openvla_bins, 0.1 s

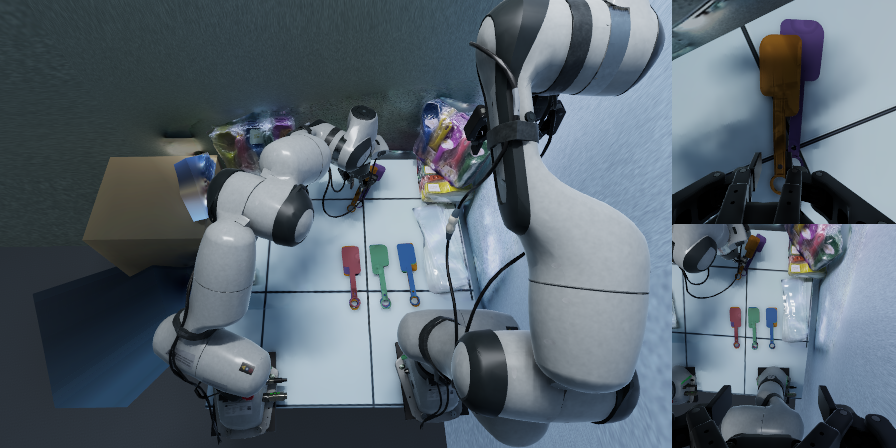R 299 -135 719, 1 48 88, 100 -7 3, 90. L 71 -128 1354, -1 49 87, 92 34 -19, 29. Camera 1183, -1 -48 -88

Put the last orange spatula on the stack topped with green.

128 128 128 128 128 128 255 128 129 131 128 128 128 83
